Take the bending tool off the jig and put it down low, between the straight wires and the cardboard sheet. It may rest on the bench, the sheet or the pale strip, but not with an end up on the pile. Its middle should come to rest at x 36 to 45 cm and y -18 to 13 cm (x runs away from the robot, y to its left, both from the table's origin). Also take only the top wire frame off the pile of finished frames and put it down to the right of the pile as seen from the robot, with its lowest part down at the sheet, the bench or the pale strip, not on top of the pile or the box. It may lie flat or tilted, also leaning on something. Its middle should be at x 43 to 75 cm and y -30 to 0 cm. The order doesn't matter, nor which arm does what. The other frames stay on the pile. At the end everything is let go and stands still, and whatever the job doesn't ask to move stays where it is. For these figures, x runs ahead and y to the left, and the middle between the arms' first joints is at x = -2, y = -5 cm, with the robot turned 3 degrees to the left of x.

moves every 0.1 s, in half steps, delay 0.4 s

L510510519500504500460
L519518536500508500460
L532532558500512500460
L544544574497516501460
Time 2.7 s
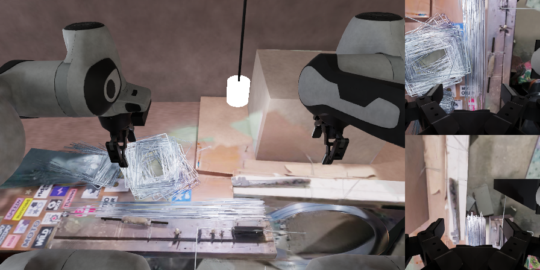C544 R568619364502600503496503400085e562538243 L443622365500600500498500400085e438537247

L546548579496516500471
L547552585493516501484
L548552587492518498500
L551552591492518498500
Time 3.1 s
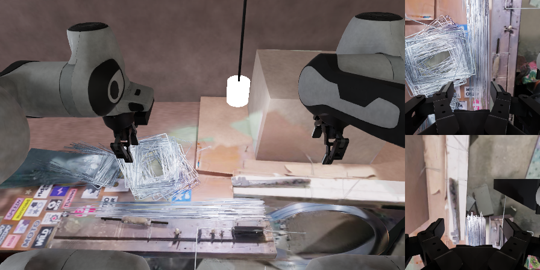C544 R568619364502600503496503400085e562538243 L444622368500600503497503400055e438537248

L540538569494514499500
L541538567495514497500
L543540571496514498500
L547542578496516498500
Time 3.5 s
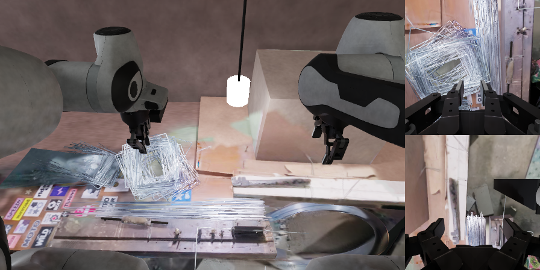C544 R568619364502600503496503400085e562538243 L450629380499600503488503401026e438531264

L539536562496514498500
L540540565496514498500
L541544572496516498500
L546548579496516498500
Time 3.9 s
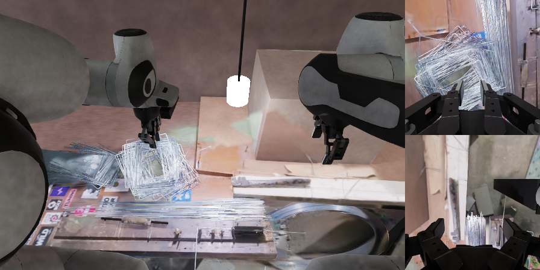C544 R568619364502600503496503400085e562538243 L456634389499600502482502402026e440529277

L538540564496514498500
L539546567496514500500
L539550571496516500500
L540552574497516501500
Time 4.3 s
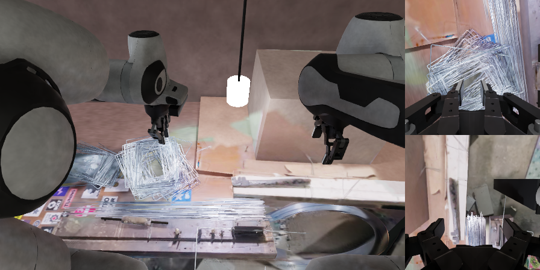C544 R568619364502600503496503400085e562538243 L461638398500600502476502403026e441529289

L534546564497514501500
L529548556497512501500
L522544548499510502500
L517540543499508502500
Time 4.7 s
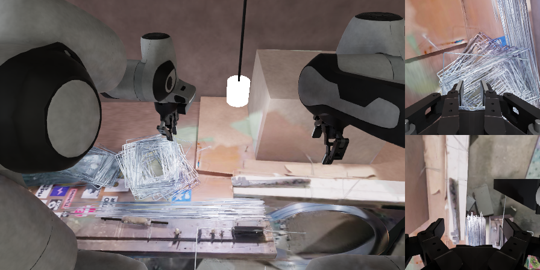C544 R568619364502600503496503400085e562538243 L465643405500600501471501404026e443530299

L514536537499506502500
L512532532498506504500
L512528529500506504500
L511526526501506503500
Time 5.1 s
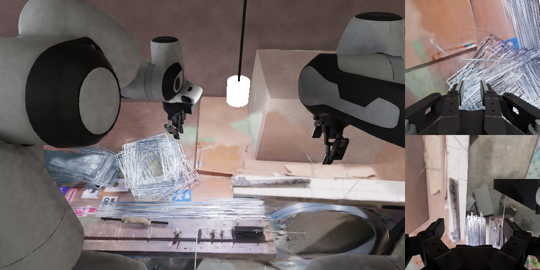C544 R568619364502600503496503400085e562538243 L470649414501600500467501406026e445533310

L510524524501506503500
L508524523
L508524523
L506520519
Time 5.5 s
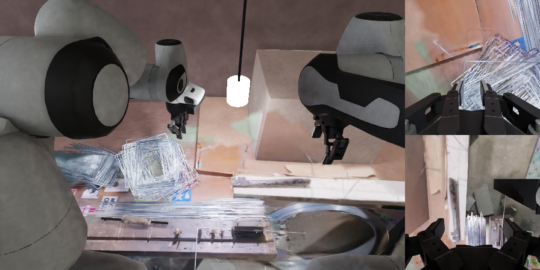C544 R568619364502600503496503400085e562538243 L472652417501600500466500406026e446535314

L503518515
L503514511
L501512510
L502510508
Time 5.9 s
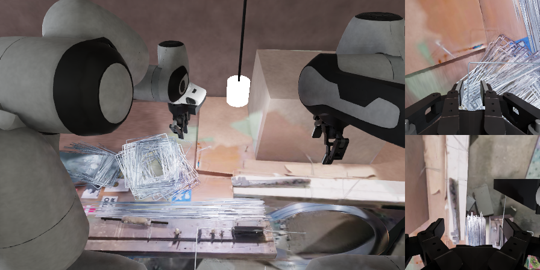C544 R568619364502600503496503400085e562538243 L473654419501600500465501406026e446536317

L502510508
L502510508
L502508505
L500506504
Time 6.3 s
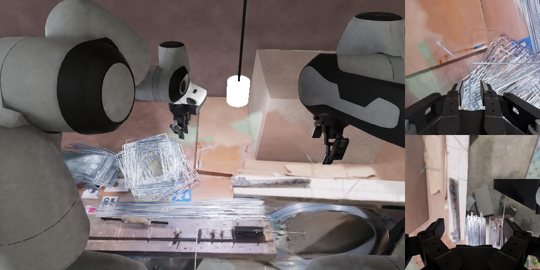C544 R568619364502600503496503400085e562538243 L473655420501600500465501406026e446537318

hold
hold
hold
L499496497
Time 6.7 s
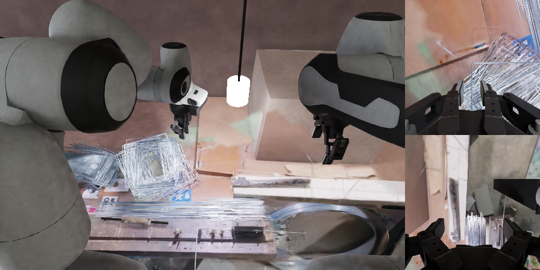C544 R568619364502600503496503400085e562538243 L474656420500600500463500407026e447537319

L499498497
L499498497
L497508496
L498518495
L498526495
L498528495
L499530493
L498530492
L498528492
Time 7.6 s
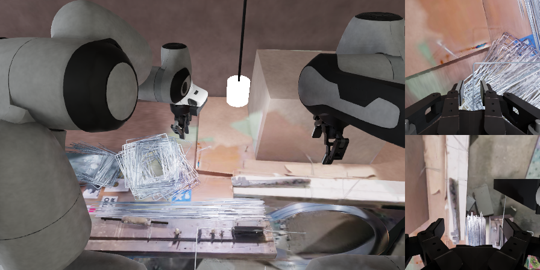C544 R568619364502600503496503400085e562538243 L474657421500600500463500407026e447538320

L498528492
L498522492
L498516492
L496510491
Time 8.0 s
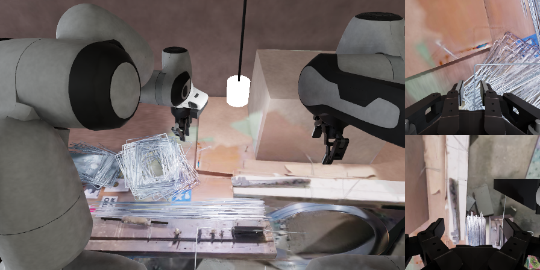C544 R568619364502600503496503400085e562538243 L474660422500600500463500407026e447539322

L496508491
L496506491
L498504492
L498500495
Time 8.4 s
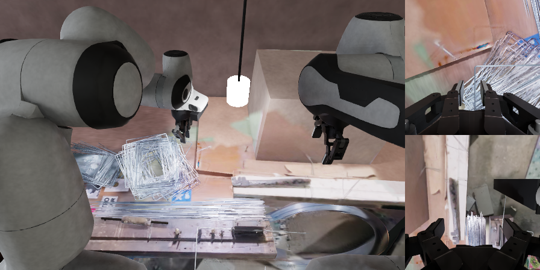C544 R568619364502600503496503400085e562538243 L474662422500600500463500407026e447539323

L497496496
L498496499
L498494499
L498494499
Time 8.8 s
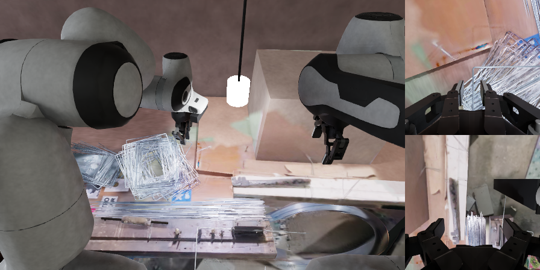C544 R568619364502600503496503400085e562538243 L474664421500600500463500407026e447539323

L498494499
L499496497
L499496497
hold
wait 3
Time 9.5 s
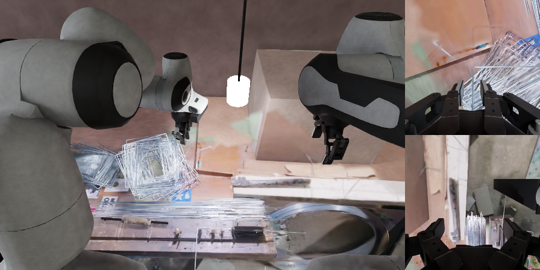C544 R568619364502600503496503400085e562538243 L474663421500600500463500407026e447539323

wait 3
L500500500500500500474
L500500500500500500474
L500500500500500500476
L500500500500500500490
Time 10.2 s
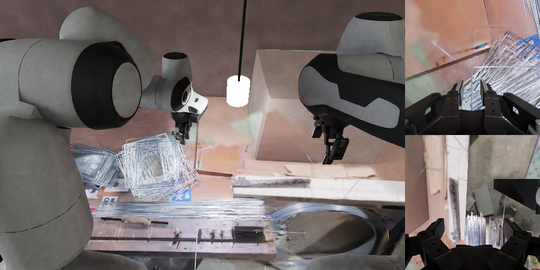C544 R568619364502600503496503400085e562538243 L474663420500600500463500407026e447539323

hold
hold
hold
hold
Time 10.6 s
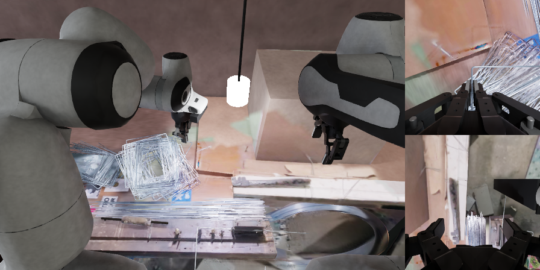C544 R568619364502600503496503400085e562538243 L474663420500600500463500407004e447539322

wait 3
L500484500
L500468500
L500440500
L500418500
L500430500
L503452504
L504478505
L506498506
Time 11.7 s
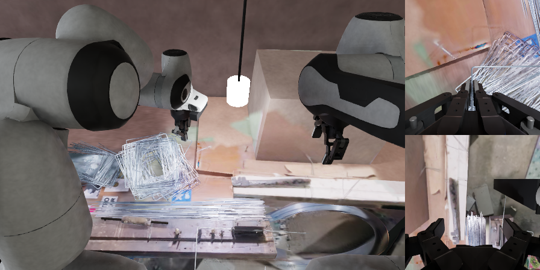C544 R568619364502600503496503400085e562538243 L473659420500600501463501407004e447538320

L506506506
L506506506
L505506507
L507504508
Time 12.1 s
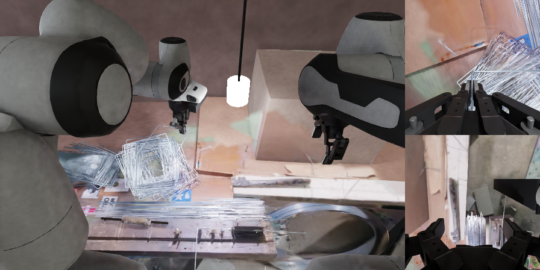C544 R568619364502600503496503400085e562538243 L473651420499600502463502407004e446536316

L506504510
L507502508
L505500507
L505500503
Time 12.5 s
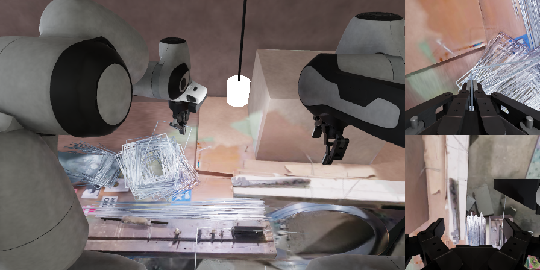C544 R568619364502600503496503400085e562538243 L473652419499600501463501407001e446536316

L504498500
L504498497
L502498496
L502498496
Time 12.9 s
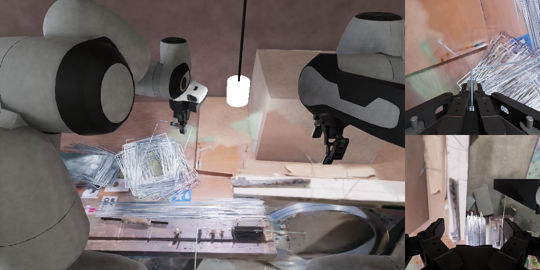C544 R568619364502600503496503400085e562538243 L473652421499600500464500407001e446536317

hold
L503520506
L506540514
L506566522
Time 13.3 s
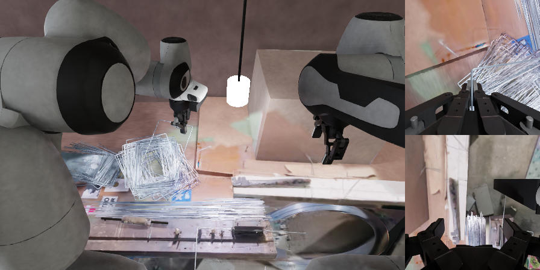C544 R568619364502600503496503400085e562538243 L474652421500600500464500407001e446536318

L509580530
L508570532
L507564529
L505552525
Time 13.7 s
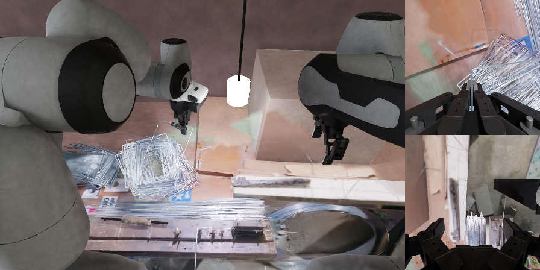C544 R568619364502600503496503400085e562538243 L474654421500600499464500407001e447537319

L502542522
L502532517
L500528516
L500524513
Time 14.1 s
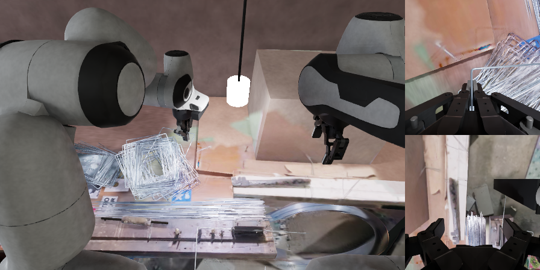C544 R568619364502600503496503400085e562538243 L475664423501600498464499407001e448541325

L500524513
L500524513
L498520512
L498520512
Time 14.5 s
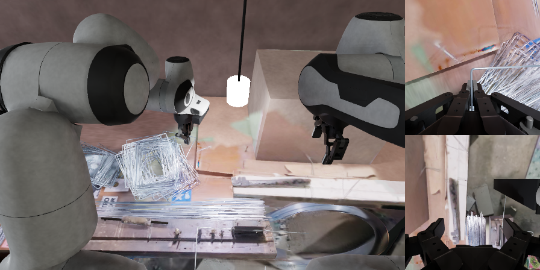C544 R568619364502600503496503400085e562538243 L475669424501600498464498407001e448543329

L498518512
L498514512505500503499
L498512512505500503499
L496508512505500503499
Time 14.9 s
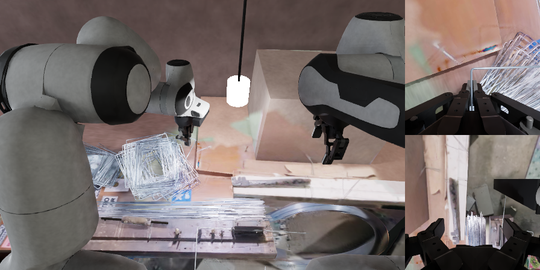C544 R568619364502600503496503400085e562538243 L476672424502600498464499407001e448544330

L496506512505500503499
L496506512505500503499
L496506512505500503499
L497506510
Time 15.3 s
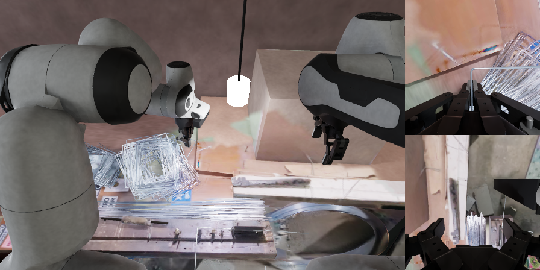C544 R568619364502600503496503400085e562538243 L476673424502600498464499407001e449544331

L496504507
L495502504
L496500503
L496498503
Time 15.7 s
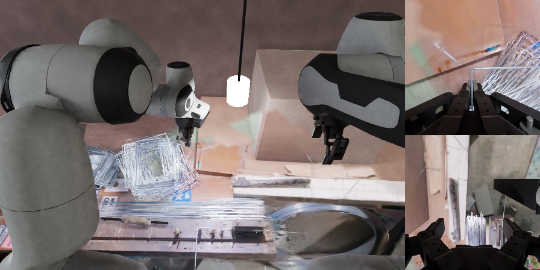C544 R568619364502600503496503400085e562538243 L476673425502600499464500407001e449545331

hold
hold
hold
hold
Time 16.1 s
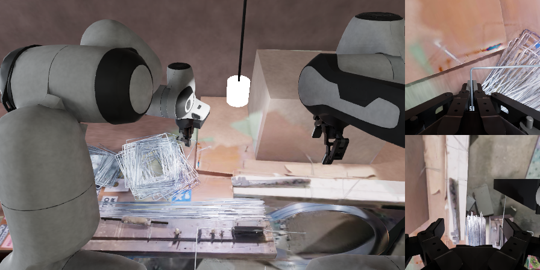C544 R568619364502600503496503400085e562538243 L476674425501600500463500407001e449545332

hold
L499496493
L499492488
L498490483
L496490478
L495490475
L494490469
L492490464
L491488461
L491486459
L491486459
L492486459
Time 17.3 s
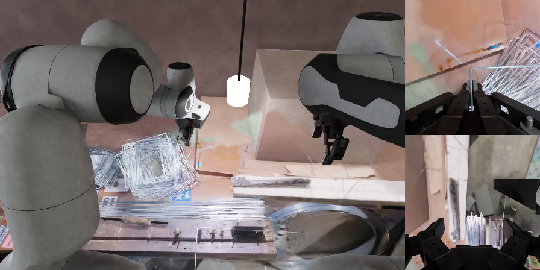C544 R568619364502600503496503400085e562538243 L476674426500600500464500407001e449545332

L491488461
L491488461
L494488465
L494488469
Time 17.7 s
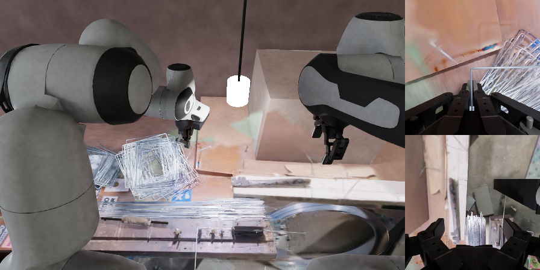C544 R568619364502600503496503400085e562538243 L475674423500600499464499407001e449544330

L495488475
L495488475
L496490478
L496490478
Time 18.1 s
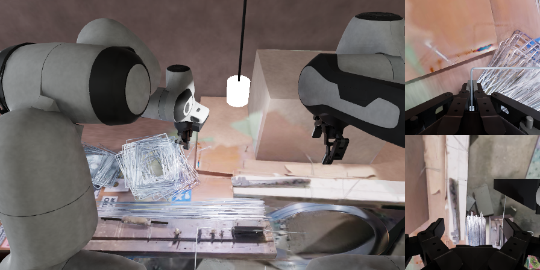C544 R568619364502600503496503400085e562538243 L474674421500600499464499407001e448543329

L495490479
L498490483
L499494490
L502498496
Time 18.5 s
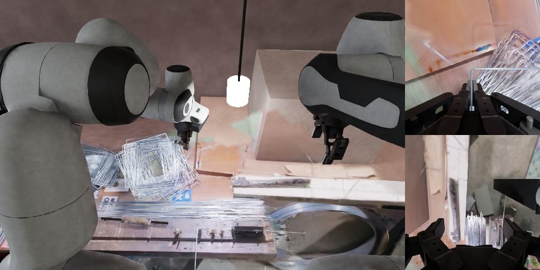C544 R568619364502600503496503400085e562538243 L474674420500600500464500407001e448542328

hold
L504504505
L504504505
L504504505
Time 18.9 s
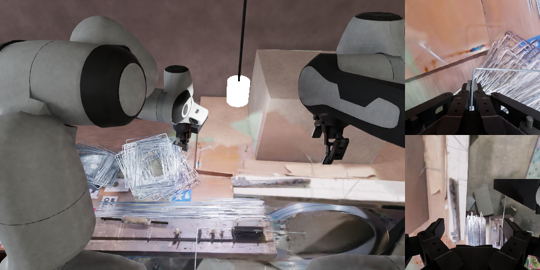C544 R568619364502600503496503400085e562538243 L474672417500600500463500407001e448541325

L504504505
L503504506
L503504506
L504504505
L503504506
L502504505
L502504505
L501502507
L502500505
L500500504
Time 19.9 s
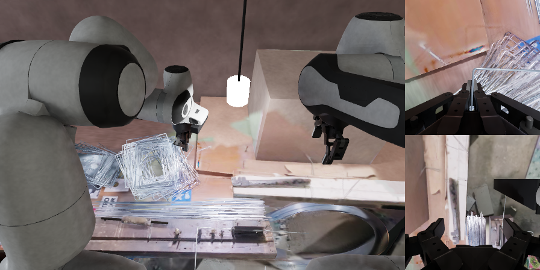C544 R568619364502600503496503400085e562538243 L474672417500600500464500407001e448541325

hold
hold
hold
hold
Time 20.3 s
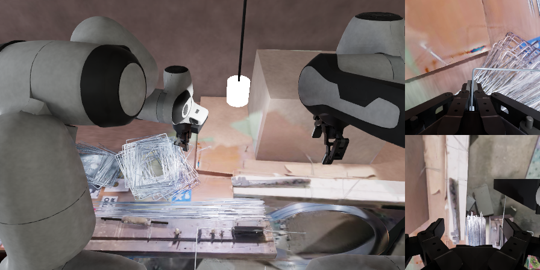C544 R568619364502600503496503400085e562538243 L474672418500600500464500407001e448541326

L499498497499502502516
L499498497499502502516
L499498497499502502515
hold
hold
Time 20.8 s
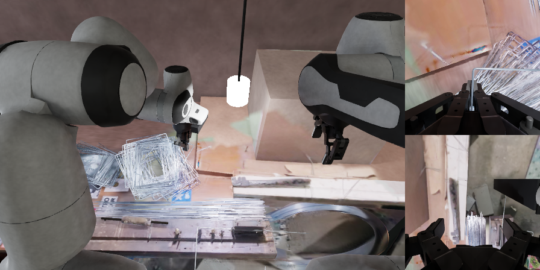C544 R568619364502600503496503400085e562538243 L474673418500600500464501407001e448541326

hold
hold
hold
hold
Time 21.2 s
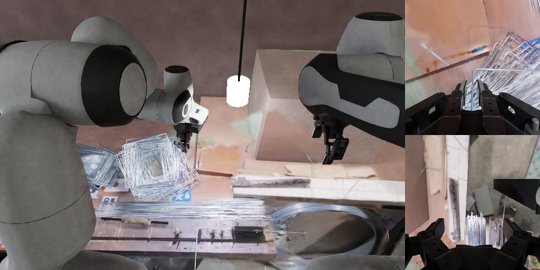C544 R568619364502600503496503400085e562538243 L474673418500600500464500407017e448541326

hold
hold
L498486499
L500474500
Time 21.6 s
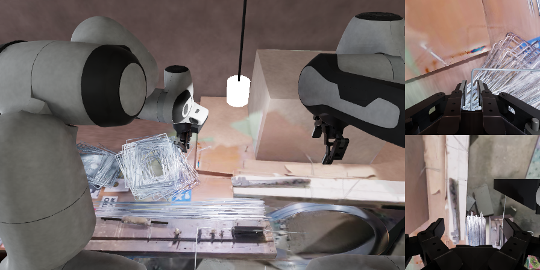C544 R568619364502600503496503400085e562538243 L474673418500600500464500407017e448541326

L500452500502504501500
L498432499502508501500
L497442496502506501500
L497458494
L498478492
L499492490
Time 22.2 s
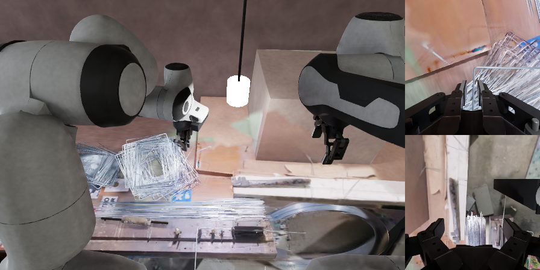C544 R568619364502600503496503400085e562538243 L474670419500600499462500407017e448541325

L499500490
L499500490
L498500492
L498498492
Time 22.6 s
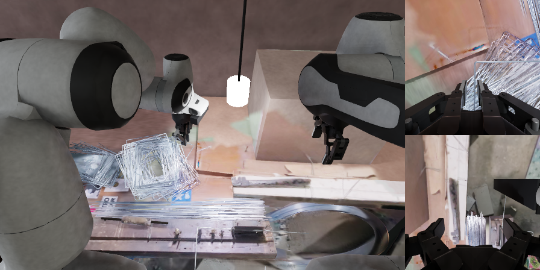C544 R568619364502600503496503400085e562538243 L474664419500600500461500408017e447539322

L498498495
L497496496
L499496497
hold
hold
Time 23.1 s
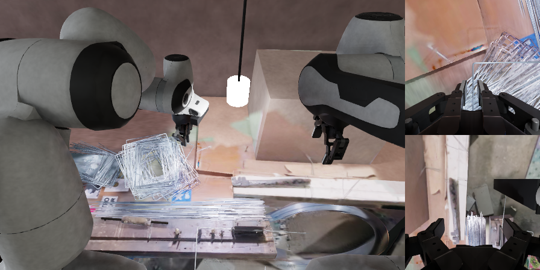C544 R568619364502600503496503400085e562538243 L474664418499600500460499408017e447539322

hold
L501502503
L500502504
L500502504
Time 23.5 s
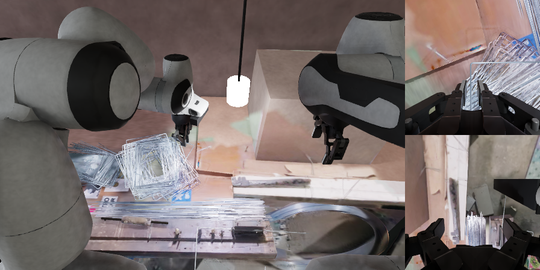C544 R568619364502600503496503400085e562538243 L474663418499600500460500408017e447538321

L501502503
hold
hold
hold
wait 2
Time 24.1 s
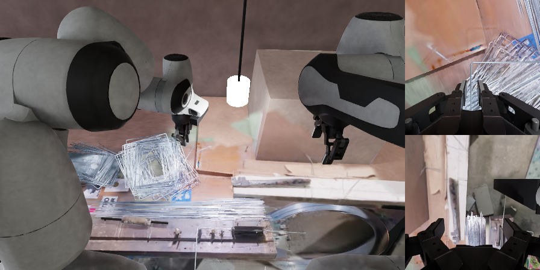C544 R568619364502600503496503400085e562538243 L474663418500600500460500408017e447538321

hold
hold
L501502503500500500483
L501502503500500500483
L501502503500500500484
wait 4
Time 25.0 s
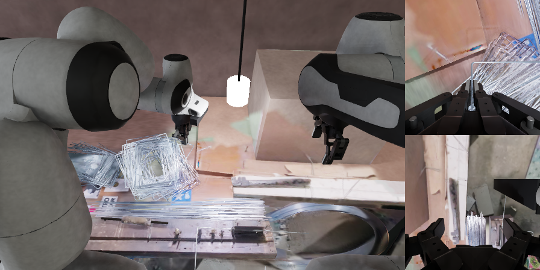C544 R568619364502600503496503400085e562538243 L474663418500600500460500408004e447538321

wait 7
L501486503
L501470503
L501442503
L500414500
L498420495
L499434490
L497456485
L497474485
L497482485
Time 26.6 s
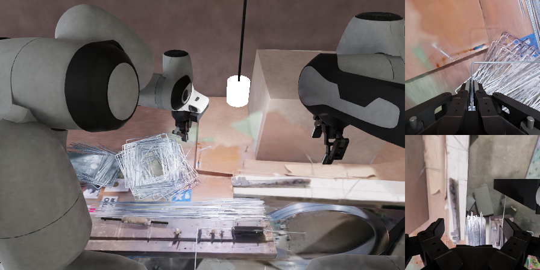C544 R568619364502600503496503400085e562538243 L474659420500600501460501408004e447538320

L497484485
L498482487
L500484491
L501488494
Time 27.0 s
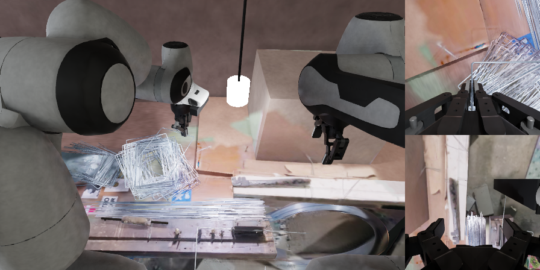C544 R568619364502600503496503400085e562538243 L474655420499600502460501408004e447536317

L502494496
hold
L499506497
L499506497
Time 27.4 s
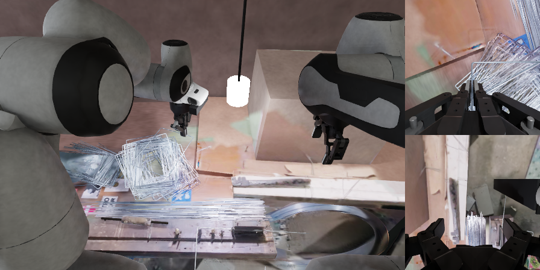C544 R568619364502600503496503400085e562538243 L474653419499600500461500408004e446536316

L499506497
L498506499
L500504500
hold
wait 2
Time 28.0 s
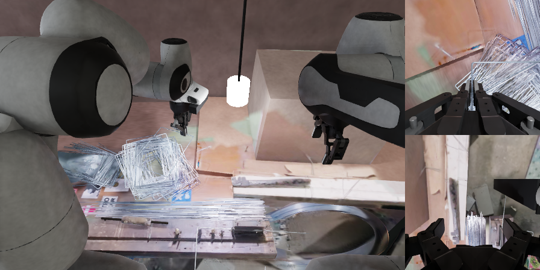C544 R568619364502600503496503400085e562538243 L474652418500600500460500408004e446535315

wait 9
L515504519500490500496
L528506536500480500496
L547508560502468501496
L562510579502460501496
L560512578502464501496
L562514583501462503496
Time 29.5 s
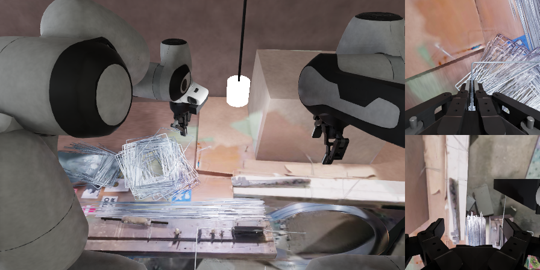C544 R568619364502600503496503400085e562538243 L474652418500600501462500408004e446536316

L560514587500460504496
L550508579500464504496
L551506582499462506496
L549506586498460508496
